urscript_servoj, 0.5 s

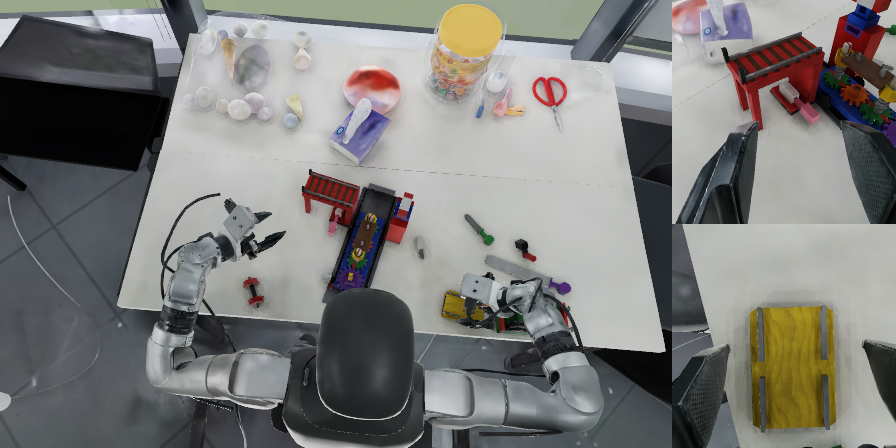R joints -4 -90 15 -9 34 5 59, 203 -229 47, 11 50 -86, 98 -22 0, 77. L joints -6 61 21 -21 -49 39 -44, 296 178 159, 63 -68 -37, -73 -68 0, 45. Camera -41 37 993, 39 2 -92, 9 -100 2
servoj([-0.0656, -1.5766, 0.2634, -0.1651, 0.5894, 0.0950, 1.0213]) # right
rq_move(26) # right
servoj([-0.0987, 1.0686, 0.3691, -0.3628, -0.8589, 0.6734, -0.7646]) # left
rq_move(121) # left

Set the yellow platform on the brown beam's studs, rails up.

servoj([-0.0659, -1.5728, 0.2755, -0.1764, 0.5791, 0.1094, 1.0135]) # right
rq_move(25) # right
servoj([-0.0981, 1.0692, 0.3694, -0.3630, -0.8588, 0.6748, -0.7646]) # left
rq_move(118) # left
